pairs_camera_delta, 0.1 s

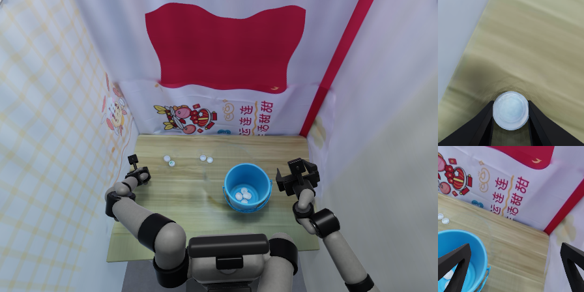R 253 73 846, -11 -59 80, 93 -34 -13, 89. L -418 150 1295, -21 0 98, 92 -33 20, 32. Camera 1179, -1 -54 -84

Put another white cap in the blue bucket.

L: position x=-1 y=-1 z=-2 rotation rx=+0.0 ry=-0.2 rz=+0.2 grip=-12
